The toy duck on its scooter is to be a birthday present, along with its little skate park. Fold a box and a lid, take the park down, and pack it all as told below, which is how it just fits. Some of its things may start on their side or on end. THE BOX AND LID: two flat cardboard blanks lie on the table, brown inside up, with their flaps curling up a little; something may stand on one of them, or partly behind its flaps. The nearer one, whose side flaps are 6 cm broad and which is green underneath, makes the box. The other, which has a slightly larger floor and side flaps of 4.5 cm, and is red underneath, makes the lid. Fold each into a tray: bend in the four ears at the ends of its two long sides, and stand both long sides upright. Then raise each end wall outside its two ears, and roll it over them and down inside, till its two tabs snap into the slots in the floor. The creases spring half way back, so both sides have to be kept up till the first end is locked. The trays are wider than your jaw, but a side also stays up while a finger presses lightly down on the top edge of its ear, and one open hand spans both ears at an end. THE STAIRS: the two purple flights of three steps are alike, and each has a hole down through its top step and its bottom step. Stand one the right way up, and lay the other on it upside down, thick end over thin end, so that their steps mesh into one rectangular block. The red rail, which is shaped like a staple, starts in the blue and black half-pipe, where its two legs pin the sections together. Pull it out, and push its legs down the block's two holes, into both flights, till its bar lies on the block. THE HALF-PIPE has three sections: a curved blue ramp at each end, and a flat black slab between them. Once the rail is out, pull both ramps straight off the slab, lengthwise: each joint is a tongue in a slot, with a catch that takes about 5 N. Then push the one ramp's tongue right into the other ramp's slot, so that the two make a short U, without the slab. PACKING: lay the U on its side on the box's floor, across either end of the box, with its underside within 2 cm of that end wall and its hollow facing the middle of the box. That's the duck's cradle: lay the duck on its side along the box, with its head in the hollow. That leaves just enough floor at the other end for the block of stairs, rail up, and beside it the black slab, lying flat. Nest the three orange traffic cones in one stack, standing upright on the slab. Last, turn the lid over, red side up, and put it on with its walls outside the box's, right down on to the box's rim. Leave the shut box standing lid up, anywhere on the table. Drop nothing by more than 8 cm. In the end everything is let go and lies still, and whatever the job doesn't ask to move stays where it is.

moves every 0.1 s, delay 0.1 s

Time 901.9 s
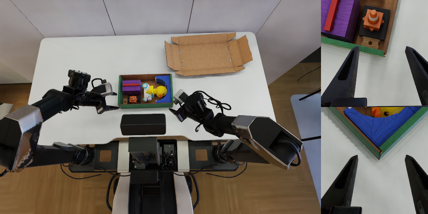C572 R513689317446567551568500573062 L450681317566572522531500405061

L496502492503482498500
L497502493503482497500
L498504495502483497500
L499505496502483497500
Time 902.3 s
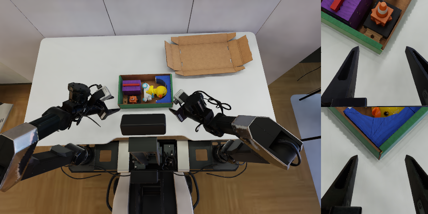C572 R513689317446567551568500573062 L448683316559570540556500417061

L500507496502488498500
L501507496502495499500
L500507498501496500500
L499507500500496500500
